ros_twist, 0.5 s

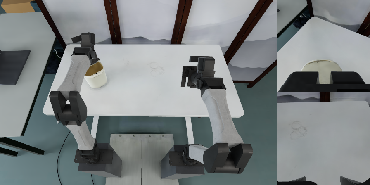R 336 -252 205, 72 -2 -69, -2 -100 0, 74. L 477 299 200, 64 39 -66, 51 -86 -1, 0. Camera -126 -6 869, 52 3 -86, 3 -100 -2

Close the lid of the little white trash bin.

right_twist: {linear: {x: 0.000, y: 0.000, z: 0.000}, angular: {x: 0.00, y: 0.00, z: 0.00}}
right_gripper: {position: 0.074}
left_twist: {linear: {x: -0.017, y: -0.011, z: -0.068}, angular: {x: 0.00, y: 0.01, z: 0.00}}
left_gripper: {position: 0.000}
